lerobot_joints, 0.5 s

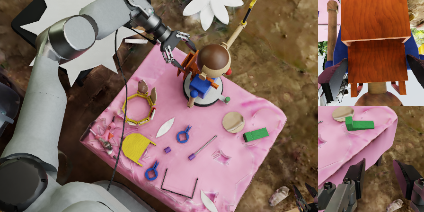R joints 20 14 -97 83 66 11 -31, 474 -343 152, 47 56 -68, 76 -64 0, 41. L joints 166 56 -77 -33 88 33 -73, 584 206 175, 7 -87 -50, 100 8 -1, 78. Camera 158 -1 1275, 20 16 -97, 64 -77 0
{"right_j1.pos": 20.4, "right_j2.pos": 13.8, "right_j3.pos": -97.2, "right_j4.pos": 83.3, "right_j5.pos": 66.5, "right_j6.pos": 11.1, "right_j7.pos": -30.5, "right_grip.pos": 41, "left_j1.pos": 165.8, "left_j2.pos": 56.4, "left_j3.pos": -76.8, "left_j4.pos": -32.8, "left_j5.pos": 87.6, "left_j6.pos": 32.7, "left_j7.pos": -72.7, "left_grip.pos": 77}

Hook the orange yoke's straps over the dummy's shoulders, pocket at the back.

{"right_j1.pos": 20.4, "right_j2.pos": 13.8, "right_j3.pos": -97.2, "right_j4.pos": 83.3, "right_j5.pos": 66.5, "right_j6.pos": 11.1, "right_j7.pos": -30.5, "right_grip.pos": 40, "left_j1.pos": 168.1, "left_j2.pos": 58.1, "left_j3.pos": -77.7, "left_j4.pos": -29.4, "left_j5.pos": 86.7, "left_j6.pos": 33.4, "left_j7.pos": -74.1, "left_grip.pos": 36}
